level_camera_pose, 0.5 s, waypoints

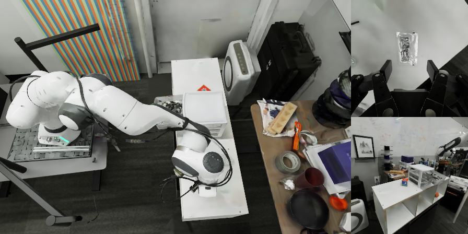R 105 1045 196, -3 100 1, -72 -1 -69, 61. Camera 1403, -1 89 45, 100 1 0
R526761299497600501428499431061

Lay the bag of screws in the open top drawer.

R528774298499600500428500431061
